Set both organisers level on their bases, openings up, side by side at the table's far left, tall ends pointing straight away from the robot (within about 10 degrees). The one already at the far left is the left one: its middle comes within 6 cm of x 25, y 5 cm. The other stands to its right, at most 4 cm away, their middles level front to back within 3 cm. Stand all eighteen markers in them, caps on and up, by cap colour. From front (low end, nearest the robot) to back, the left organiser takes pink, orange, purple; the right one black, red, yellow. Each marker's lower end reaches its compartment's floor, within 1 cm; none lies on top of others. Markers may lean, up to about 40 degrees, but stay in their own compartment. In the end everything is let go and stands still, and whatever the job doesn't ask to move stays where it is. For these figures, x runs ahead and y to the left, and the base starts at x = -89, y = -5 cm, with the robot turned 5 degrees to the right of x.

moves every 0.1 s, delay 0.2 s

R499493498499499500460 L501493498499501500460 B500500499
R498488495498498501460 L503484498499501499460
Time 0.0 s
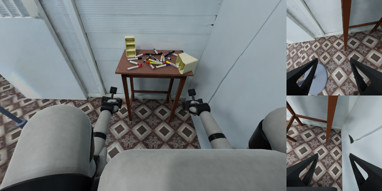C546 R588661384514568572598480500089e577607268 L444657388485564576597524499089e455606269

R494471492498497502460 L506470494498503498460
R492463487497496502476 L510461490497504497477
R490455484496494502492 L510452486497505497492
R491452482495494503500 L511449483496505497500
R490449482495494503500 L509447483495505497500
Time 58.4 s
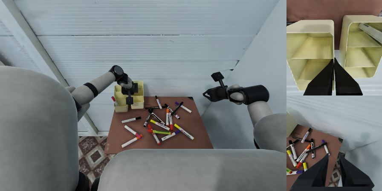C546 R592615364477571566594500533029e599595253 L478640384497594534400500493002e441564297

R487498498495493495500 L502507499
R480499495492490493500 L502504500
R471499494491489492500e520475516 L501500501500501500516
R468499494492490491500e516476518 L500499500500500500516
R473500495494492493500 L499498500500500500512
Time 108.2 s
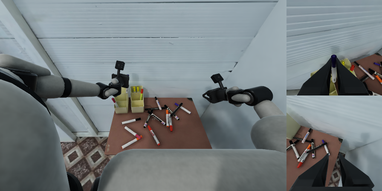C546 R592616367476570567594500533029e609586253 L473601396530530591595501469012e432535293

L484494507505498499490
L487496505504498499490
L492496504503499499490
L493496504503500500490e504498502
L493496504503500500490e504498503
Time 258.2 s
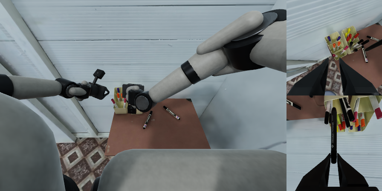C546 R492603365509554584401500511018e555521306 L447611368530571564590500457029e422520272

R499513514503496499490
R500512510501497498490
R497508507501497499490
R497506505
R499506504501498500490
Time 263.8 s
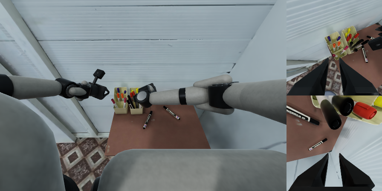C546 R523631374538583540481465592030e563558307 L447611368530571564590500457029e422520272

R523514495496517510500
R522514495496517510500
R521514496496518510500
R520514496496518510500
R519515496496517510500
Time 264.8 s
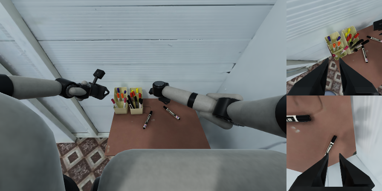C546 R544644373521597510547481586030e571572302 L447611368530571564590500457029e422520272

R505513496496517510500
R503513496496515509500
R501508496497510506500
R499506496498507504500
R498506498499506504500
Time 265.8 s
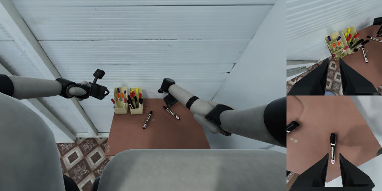C546 R549653372503600498576499565030e567579300 L447611368530571564590500457029e422520272

R498502500
hold
hold
hold
hold
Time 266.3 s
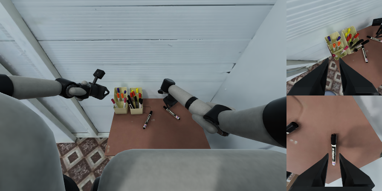C546 R548654372502600498576500565030e567581299 L447611368530571564590500457029e422520272

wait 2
R501508500502501507496
R502518502503502514500
R502522498502502516500
R503522496502503516500
R498513498502501510500
R498506499
R498501501500499500474
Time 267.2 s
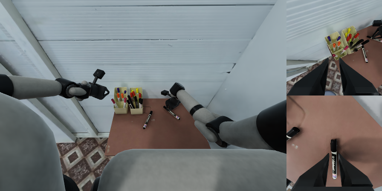C546 R548664372477597503577516562026e569588294 L447611368530571564590500457029e422520272

R498498502500500500474
R500497501500500499487
R501497501500500499487
R501497502501500500487
R501490501
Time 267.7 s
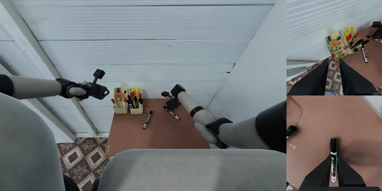C546 R548664372477597503576516563014e570589292 L447611368530571564590500457029e422520272

R501483499501499500490
R498468494504496502490
R498459487505493504490
R497453480508490505490
R495454473510489506490
R489456468511489506490
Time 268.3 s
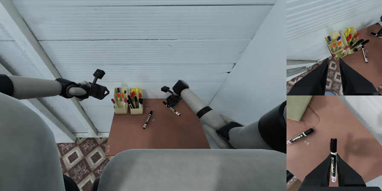C546 R545646370472595511569512571014e580590286 L447611368530571564590500457029e422520272

R485458467512490506490
R478459468513491506490
R475460469514492506490
R471462471516495506490
R468464472517496506490
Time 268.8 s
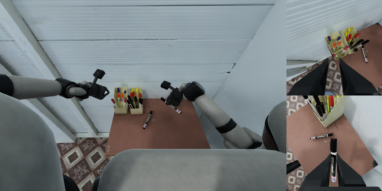C546 R535623356458586528554499584014e593591272 L447611368530571564590500457029e421520272

R462469473516497507490e545449505
R462469475517499507490e556425520 L500498500
R467466482520503507490e544438520 L501497502
R468469484519506509490e522462512
R480481490513505506490
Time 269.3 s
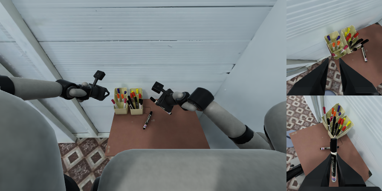C546 R514609344446567551552479583014e601587268 L448612367531571563590499457029e421520272

R477487497512504507490
R469487501515504510490 L498499501
R463495498514504514490
R469502504513506513490
R473505510512506514490e468535478
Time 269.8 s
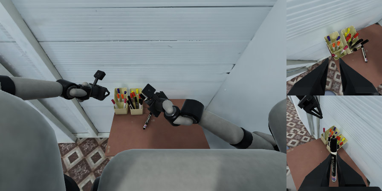C546 R502604342442545568562469573014e599587268 L447612367530571564590500457029e421520272

R474505512511506516490e463537474
R477513515509505516490
R480516519509505516490
R487515524509506516490e456525481
R490513523508505515490e453523480
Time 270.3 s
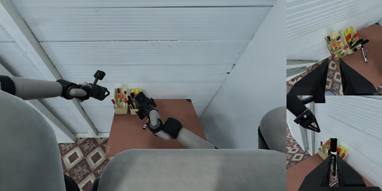C546 R490609350442514581576473559014e583601259 L447612367530571564590500457029e421520272

R490512514504502511490
R492510511503501509490
R494505512504501508490e470507492
R497506512503501506490e469507490
R494505506502500506490
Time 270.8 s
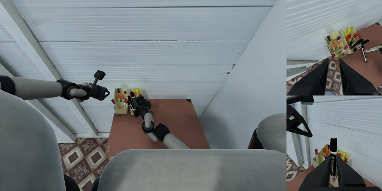C546 R488616360448494585584482551014e567608255 L447613367530571564590500457029e421520272

R494504504501499505490
R496502504e483502495
R499501505501500502490e481502494
R497501504502500504490
R496504504502500503490
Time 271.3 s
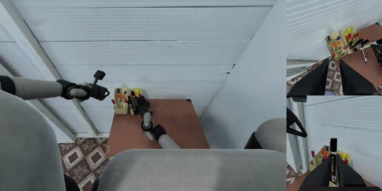C546 R488618364450488586586487549014e558610253 L447613367530571564590500457029e421520272

R498504505501500502490
R498499503e490499498
R499496502e492500497
R498496499
R498496498
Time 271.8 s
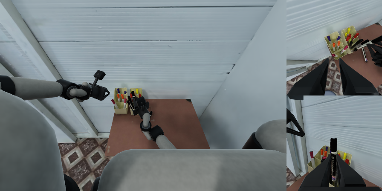C546 R487621366451486586587490548014e553611253 L447613367530571564590500457029e421520272

R498495499
R498495499
R499496499
R500497500
R500498500
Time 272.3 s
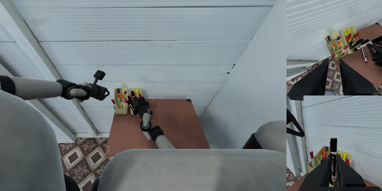C546 R487620365450486586587490549014e552611253 L447613367530571564590500457029e421520272

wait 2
R499505501
R498512502
R498527503
R500521503e498497510 Le500499500
R501521504
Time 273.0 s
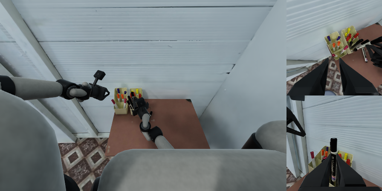C546 R486625365450485585586490549014e551610254 L447613367530571564590500457029e421520272

R501521504
R502527503
R502516502e498496511 Le500499500
R502519502
R501513503
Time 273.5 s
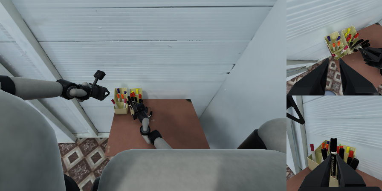C546 R486636365449486585586490550014e548609260 L447612367530571564590500457029e421520273

R502515503
R502504503500501500514
R501499503500501500510
R502498502500501500508
R502499502
